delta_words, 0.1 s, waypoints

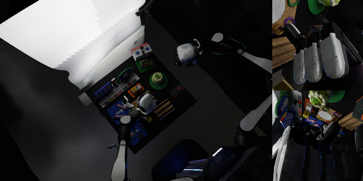R 266 1231 505, -3 79 -62, 100 0 -5, 23, tips 40 96 67, 43 47 72, 23 74 5, 38 72 -9, 49 71 -26. L 35 1328 305, 12 99 -2, 76 -8 65, 36, tips 33 -103 75, 34 -41 77, 17 -76 7, 31 -76 -4, 42 -79 -24. Camera 1392, 0 96 28, 100 0 0

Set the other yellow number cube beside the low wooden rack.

R near 1 tipaway 0 open 5t500499500i500501500 L left 15 up 10 away 42 cw 1 open 5t500500500i500500500
